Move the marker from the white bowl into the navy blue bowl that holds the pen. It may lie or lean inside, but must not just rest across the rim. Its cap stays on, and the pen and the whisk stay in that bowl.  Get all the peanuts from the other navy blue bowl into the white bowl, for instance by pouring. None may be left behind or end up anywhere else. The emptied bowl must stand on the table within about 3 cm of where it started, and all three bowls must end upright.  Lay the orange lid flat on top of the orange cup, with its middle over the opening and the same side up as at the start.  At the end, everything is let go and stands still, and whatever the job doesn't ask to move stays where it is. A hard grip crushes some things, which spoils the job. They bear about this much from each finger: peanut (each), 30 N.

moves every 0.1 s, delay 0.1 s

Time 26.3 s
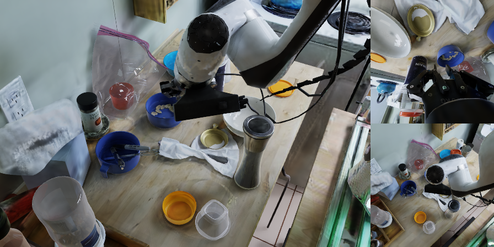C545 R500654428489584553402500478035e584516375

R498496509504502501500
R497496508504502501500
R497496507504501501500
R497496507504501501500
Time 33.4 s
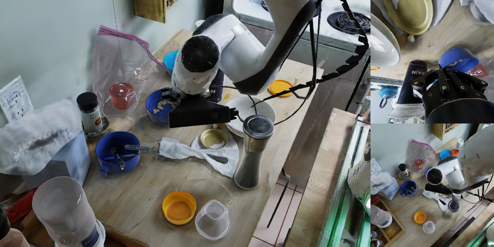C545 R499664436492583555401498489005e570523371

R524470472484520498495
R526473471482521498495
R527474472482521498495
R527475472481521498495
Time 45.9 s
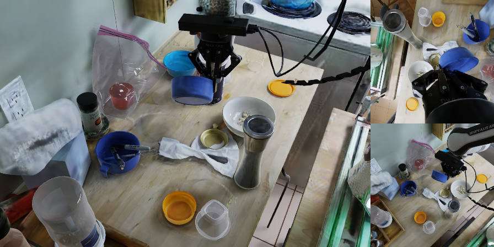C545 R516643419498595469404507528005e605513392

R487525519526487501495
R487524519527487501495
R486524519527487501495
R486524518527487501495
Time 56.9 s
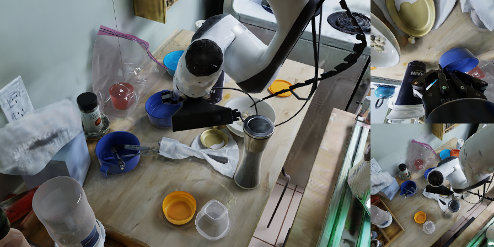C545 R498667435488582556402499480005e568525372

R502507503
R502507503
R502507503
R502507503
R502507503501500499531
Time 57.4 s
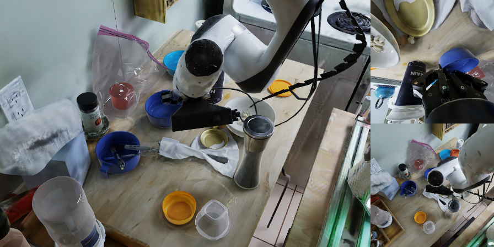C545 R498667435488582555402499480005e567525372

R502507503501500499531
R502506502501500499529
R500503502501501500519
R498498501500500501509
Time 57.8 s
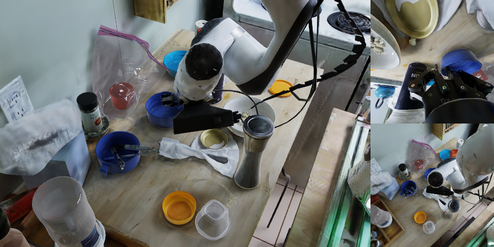C545 R499670436489582556402501480036e566526371

R497496500
R498495499
R500496499
R501497498
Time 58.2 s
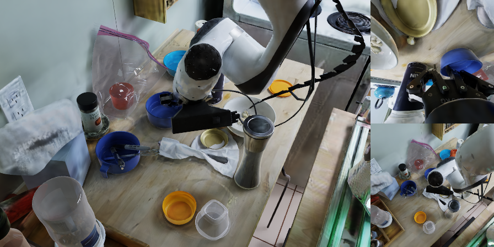C545 R498670437488582556402500480036e565526371

R501497498
R501497498
R502498498
R503494497
R504491496
R508479492
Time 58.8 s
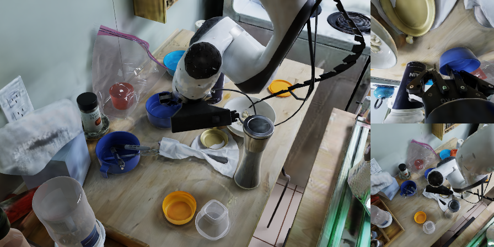C545 R497668436487582556402499480036e567525371

R514469490498500498500
R526457487495498496500
R538449484491497495500
R552445483486495494500
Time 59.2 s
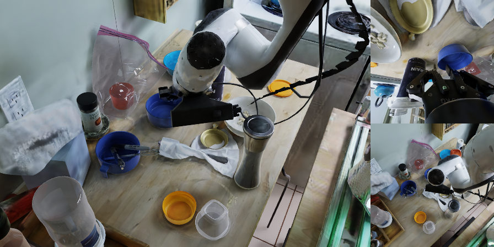C545 R499659434487583554402498479036e579520375

R563444480482494493500
R566453483481492493500
R565462486481491494500
R556473488483492495500
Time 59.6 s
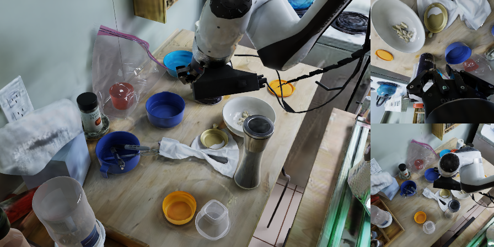C545 R513645432488590542403499474036e606513386

R552487497484492495500
R549497506485491495500
R543503510487491495500
R541510516489492495500
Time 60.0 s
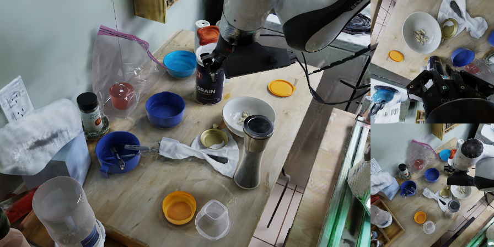C545 R526642434488595529406498467036e627514394

R539514520489492495500
R539518524490491495500
R529513518492493496500
R528514519493493497500
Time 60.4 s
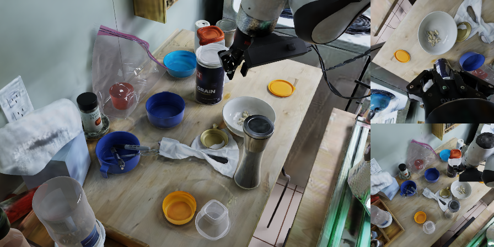C545 R536646440490597520408499461036e634517397

R528515520493492497500
R532518525492491497500e510507512
R524513520493493498500e508506510
R522512522494492498500
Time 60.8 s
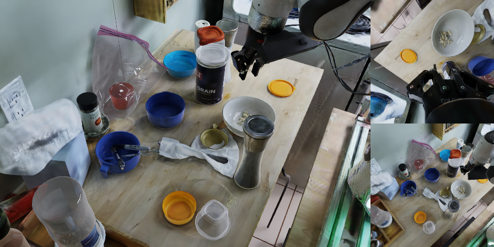C545 R546652446492599514411499455036e637519400

R521511525494491498500
R525514530494490497500
R519510526496492497500
R520510527496492497500
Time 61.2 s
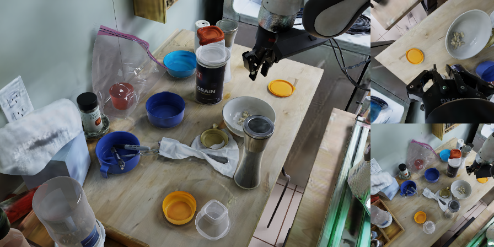C545 R553656452493599508414498449036e640521403

R522511528496491496500
R525513531496491496500
R521510527496492496500
R519508525496493496500
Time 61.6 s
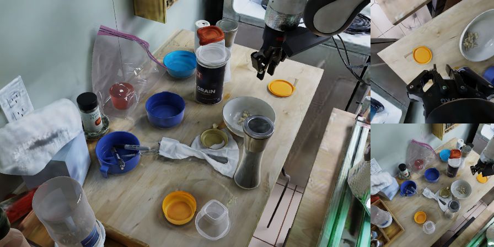C545 R560661459495600505418499443036e640523407

R516506522497493496500
R515505520497494496500
R514504519497494497500
R512502517498495497500
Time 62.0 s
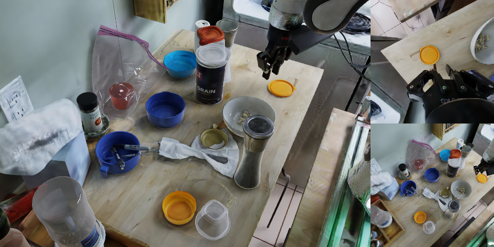C545 R564664463497600502421499439036e641525409

R511501516498495497500
R508500513499496498500
R507499513499496498500
R508499514499496498500
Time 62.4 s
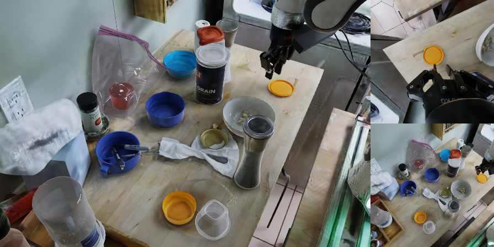C545 R566665464497600501423498437036e642526411

R509500515499496497500
R509500515499496497500
R507499513500497498500
R505498511500498498500
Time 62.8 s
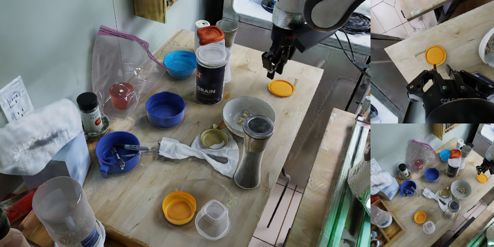C545 R568666466498600500424499435036e642527412

R504497510
R504496510
R504496510
R504496510
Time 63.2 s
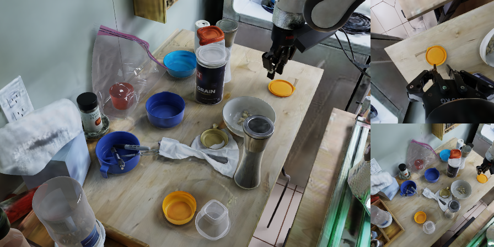C545 R568666466498600500424499435036e642527412

R503497509
R501498505
R500499502
hold
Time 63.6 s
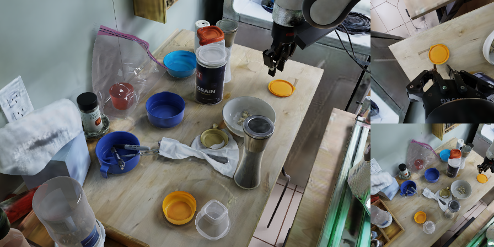C545 R569665469500600501425500434036e642527412

hold
hold
hold
R500503498499500500540
R500506498499500500540
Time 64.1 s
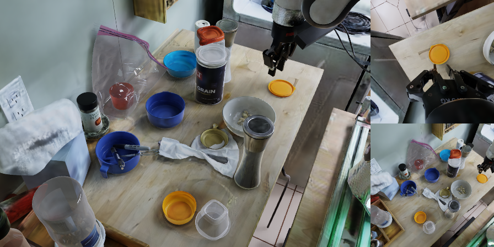C545 R569665469500600500425500434039e642527413

R501515499500500500540
R501522499500500500538
R500527501501500501529
R498528502502501502519
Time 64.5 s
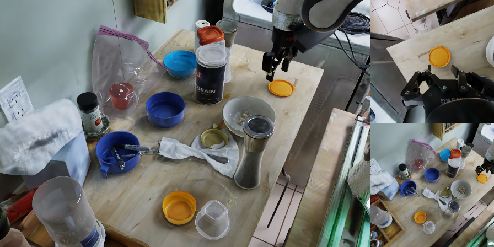C545 R571671467502600498426500433078e641529416

R496521502502502503509
R497516499502502503500
R499512498503502503500
R500509499503503502500
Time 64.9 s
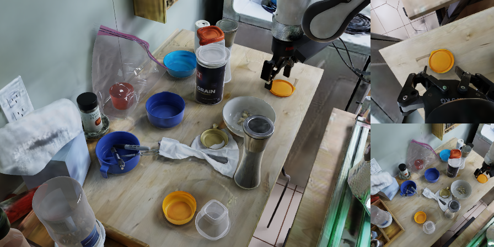C545 R572677466502600497426499432088e641532420

R501505497503503502500
R500502494503503502500
R501500493504502502500
R502500491504502502500
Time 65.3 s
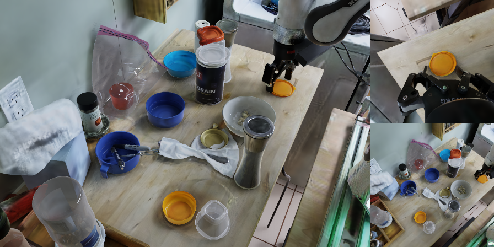C545 R573679466502600497426499433088e641533421

R503499492503502502500
R504498493503503502500
R505497493504503502500
R505497495504503502500
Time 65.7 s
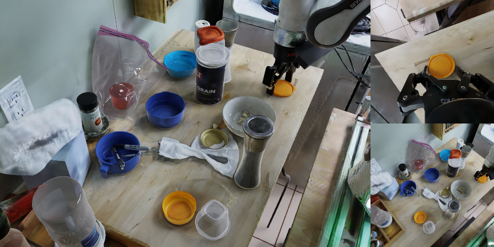C545 R573680464501600496426499433088e642533421

R505497495504502502500
R504496497504502502500
R503496498504502501500
R503496498504502501500
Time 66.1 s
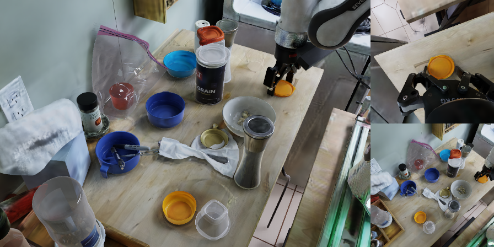C545 R573680463501600496426498433088e642532420

R503496498504502501500
R503496498503502501500
R503497498
R502497499
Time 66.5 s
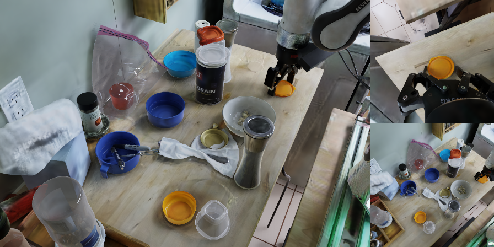C545 R574679463500600499425499434088e642531419

R500498500
R498498501
R497499501
R498500501
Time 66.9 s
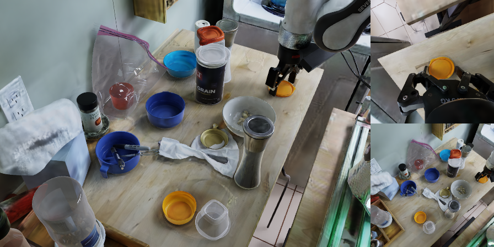C545 R574679463500600500425500434088e641530418

hold
hold
hold
R499501501500500500460
R499501501500500500460
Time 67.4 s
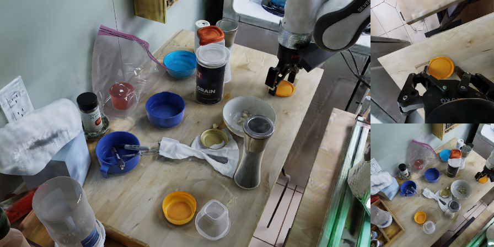C545 R574679463500600500425500434084e641530418

R499501501500500500460
R499501500499500500460
R499501500499500500460
R499501500499500500460
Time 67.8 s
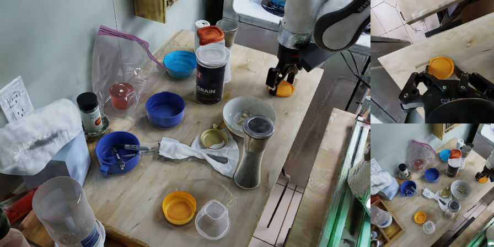C545 R574679463500600500425500434080e641530418

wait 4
R500497499
R500492499
R495482493
R491472487
